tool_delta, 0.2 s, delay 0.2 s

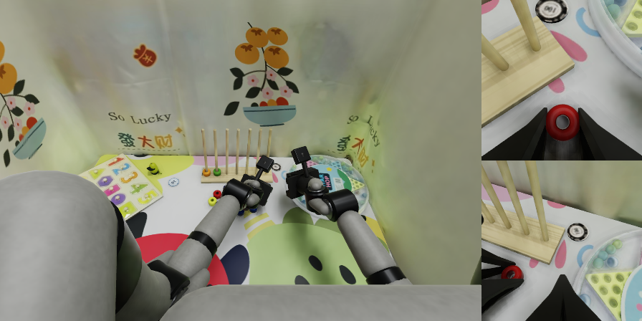R 158 583 501, -32 53 78, 93 0 38, 0. L 79 652 504, 39 71 59, 83 0 -56, 26. Base. Camera 667, 0 71 70, 100 -1 0

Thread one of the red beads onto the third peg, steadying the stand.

R500500500500500500500 L519500483500501500495 B500500500
